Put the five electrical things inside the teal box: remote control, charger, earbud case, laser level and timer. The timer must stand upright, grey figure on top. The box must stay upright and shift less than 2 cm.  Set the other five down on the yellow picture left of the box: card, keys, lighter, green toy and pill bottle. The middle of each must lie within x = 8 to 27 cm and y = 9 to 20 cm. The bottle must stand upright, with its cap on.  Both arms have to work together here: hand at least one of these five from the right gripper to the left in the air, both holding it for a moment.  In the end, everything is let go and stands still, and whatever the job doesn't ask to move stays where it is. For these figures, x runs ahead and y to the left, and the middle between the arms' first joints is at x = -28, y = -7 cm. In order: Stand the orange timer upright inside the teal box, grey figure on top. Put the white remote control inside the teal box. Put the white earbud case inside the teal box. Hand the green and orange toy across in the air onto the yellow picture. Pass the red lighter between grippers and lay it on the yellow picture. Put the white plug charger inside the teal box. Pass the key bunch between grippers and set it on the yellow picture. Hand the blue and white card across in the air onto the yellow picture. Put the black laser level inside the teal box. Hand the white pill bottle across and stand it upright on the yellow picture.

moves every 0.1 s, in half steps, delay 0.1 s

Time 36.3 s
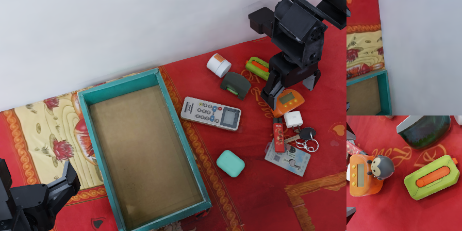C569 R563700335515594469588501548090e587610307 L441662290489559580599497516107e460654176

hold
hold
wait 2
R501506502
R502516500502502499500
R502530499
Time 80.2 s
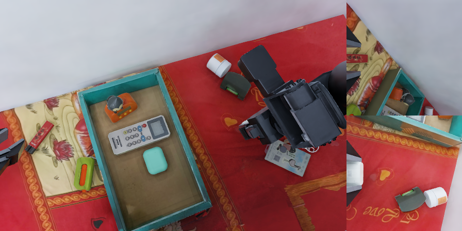C569 R536689315479595523580503560034e619630275 L419688309542558570586500448036e398614196

R370494458502458499490e393534552
R371504454499458496490
R373508457499458494490
R377518458500458492490
R378526458500458492490e375480550
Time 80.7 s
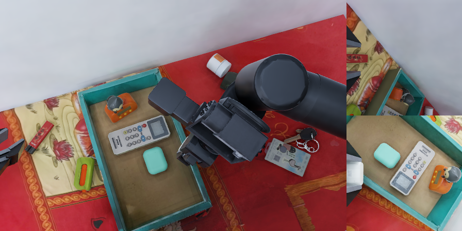C569 R504689304475596514552502585034e591637287 L419688309542558570586500448036e398614196

R390540463501460496490e390474539
R403548474505462497490
R431554477501468496490
R447556481500474498490
R475550494500484498490e473474518
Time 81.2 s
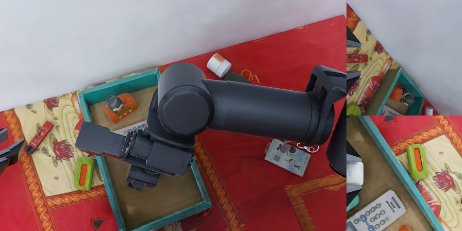C569 R479701295474597505522500598034e566633293 L419688309542558570586500448036e398614196

R486540497500492500490e485474519
R498524508
R503516505
R500506502500500500515
R500504502500500500515
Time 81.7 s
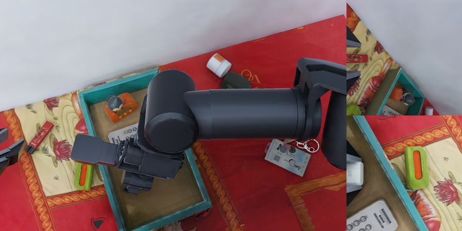C569 R476709294474597504516500599035e562630295 L419688309542558570586500448036e398614196

R500500502500500500511
Re500490508
Re500490508
R501500504
hold
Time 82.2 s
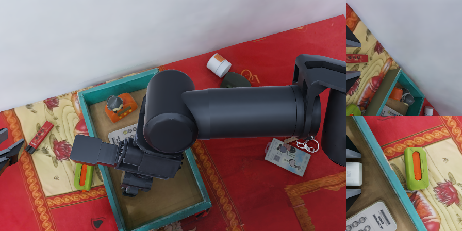C569 R476709294474597504516500599047e562629296 L419688309542558570586500448036e398614196

hold
R501492502
R502484500
R512460503500498500500
R518440502500496498500
R542426512502490499500
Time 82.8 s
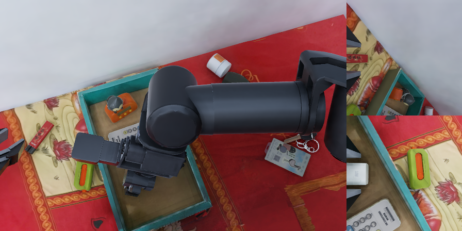C569 R479704294476597503515500599047e565627298 L419688309542558570586500448036e398614196

R562424517502486500500e561442544
R588434528505484505500e599434543
R601444533508482508500
R615460528508484510495
R615466526510484511495
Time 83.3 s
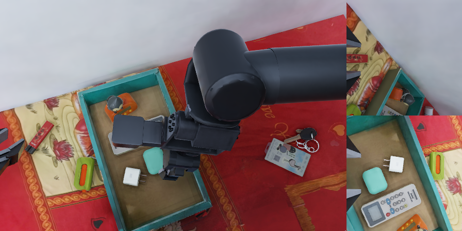C569 R498689299472596503503498600046e585615304 L419688309542558570586500448036e398614196

R619474525511484507494
R620480523511484505500
R622490524512484503495
R624498524513484499500
R622508522512486493495
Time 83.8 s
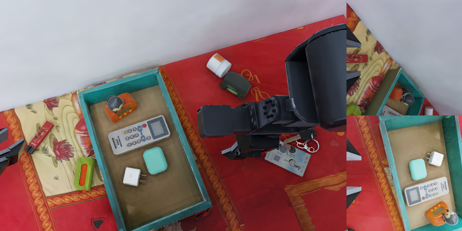C569 R528684307466594508489487599039e618601296 L419688309542558570586500448036e398614196

R622514522511486488500
R611528517504486476500
R603538515496488466500
R577544515490488465500
R559550512486490464500e471522528
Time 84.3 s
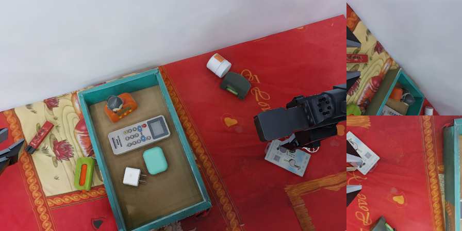C569 R557690313484598508473488596035e632594285 L419688309542558570586500448036e398614196

R529538507490492475500e469524527
R514528501491496485500
R506514501496498493500
R501504502
hold
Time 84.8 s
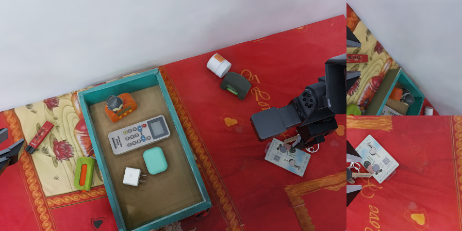C569 R563697314500600500467500595035e626597290 L419688309542558570586500448036e398614196

hold
R501506502
R503512503502504500500
R505528503500506500500
R505540503498508500500
R503544503500506500500
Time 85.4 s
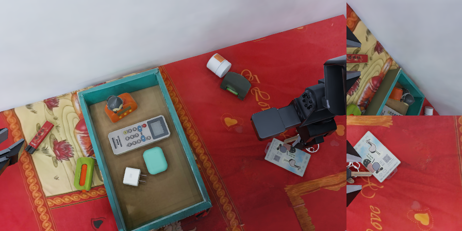C569 R564702315500600500471500596035e625599290 L419688309542558570586500448036e398614196

R502544500
R500538498
R500530498
R499520496
R499512496
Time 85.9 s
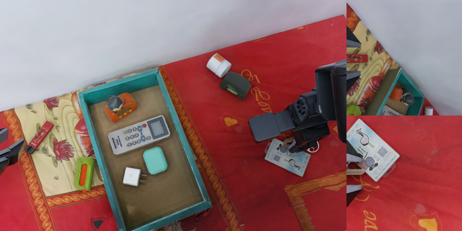C569 R565710316500600501472499596035e623603291 L419688309542558570586500448036e398614196

R497506497498502500487
R499502498498502500487
R498500500500500500469
R498500500500500500476
R500500502502500500487
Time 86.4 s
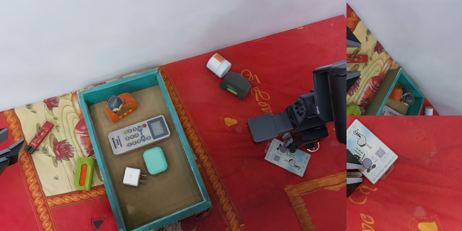C569 R565711315500600500473500596011e623604291 L419688309542558570586500448036e398614195

R500502500500500500493
R500502500500500500492
R500502500500500500492
R500492500 L515496499502498500500
R500482500 L528494496503494503500
R494460501504510509492 L564486489505486505500
